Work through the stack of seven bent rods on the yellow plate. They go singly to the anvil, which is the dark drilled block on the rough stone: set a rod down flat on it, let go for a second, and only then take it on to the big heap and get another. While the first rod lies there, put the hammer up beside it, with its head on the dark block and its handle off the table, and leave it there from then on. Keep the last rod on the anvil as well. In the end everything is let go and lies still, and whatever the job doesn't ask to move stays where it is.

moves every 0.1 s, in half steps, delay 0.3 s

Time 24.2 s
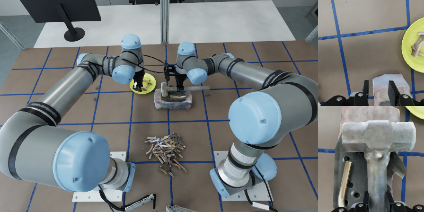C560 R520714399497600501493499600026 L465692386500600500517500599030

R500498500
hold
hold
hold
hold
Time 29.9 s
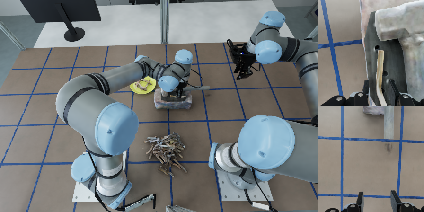C560 R593677393497600501493499600042 L519715386500600500516500599030

L500506502500500500470
L500504502500500500470
hold
L500502500500500500485
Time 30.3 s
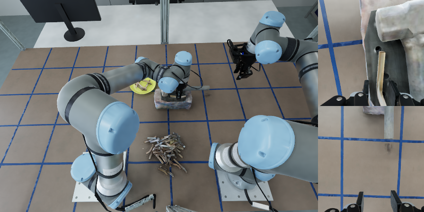C560 R593677393497600501493499600042 L519716386500600500516500599030

L500500500500500500493
L500500500500500500493
L500476500500500500493
L500454498
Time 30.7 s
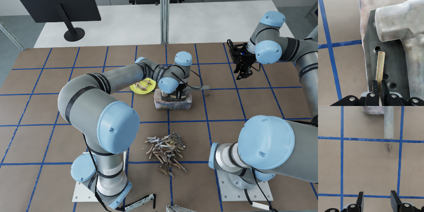C560 R593677393497600501493499600042 L519716386500600500517500599008

L492408480500512502493
L486364462500524500493
L469370414500554500493
L454390371500580500493
L440440335500600500493
L430486311500610500493
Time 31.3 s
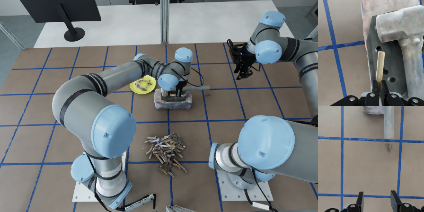C560 R593677393497600501493499600042 L518704382500600500526500597008

L425530303500614500493
L425558301500614500493
L427582305500610500493
L427598309500608500493
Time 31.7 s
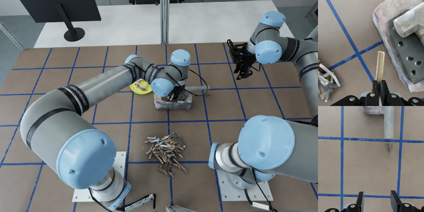C560 R593677393497600501493499600042 L511699364500600499560501580008

L430612315502604500493
L432620321502600500493
L440614347502582500493
L450606371500564500493
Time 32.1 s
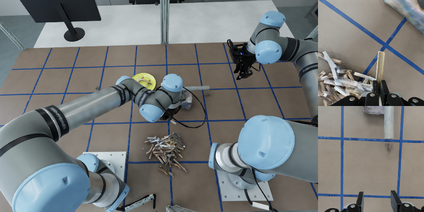C560 R593677393497600501493499600042 L502710341499600499589501545008

L465588410500542500493
L479572444500526500493
L488548470500514500493
L494530484500506500493
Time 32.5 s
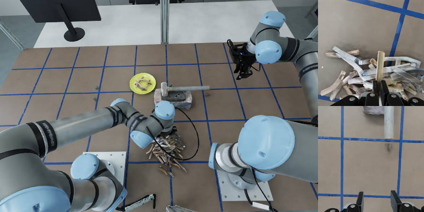C560 R593677393497600501493499600042 L496724323499600500599501514008

L498516492
L500508496
L500504498500502500517
L500502500500502500517
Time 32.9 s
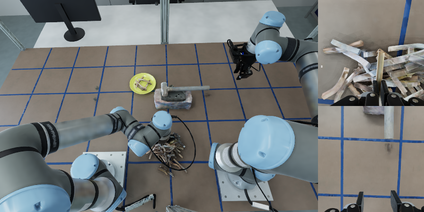C560 R593677393497600501493499600042 L494729319499600500600501509008

L500500500500502500517
L500500500500500500517
L500500500500500500507
hold
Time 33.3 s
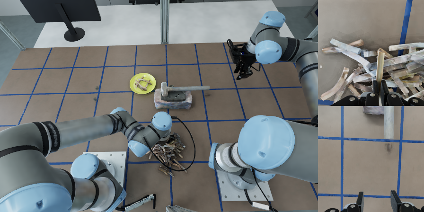C560 R593677393497600501493499600042 L494730319499600500600501508021

hold
L500476502
L498452506
L489428548500486500500
